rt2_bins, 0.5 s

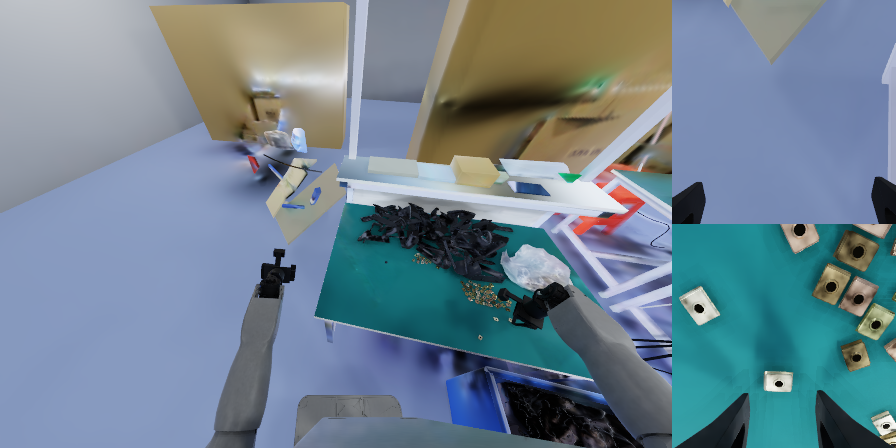R 395 -644 23, -1 0 -100, 72 -69 0, 35. L 595 305 83, 78 11 -62, 1 -99 -17, 89. Base. Camera 157 60 817, 69 0 -72, 0 -100 0

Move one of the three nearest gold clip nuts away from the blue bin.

0 128 132 124 128 128 129 155 128 128 128 128 128 128 3 128 128 128
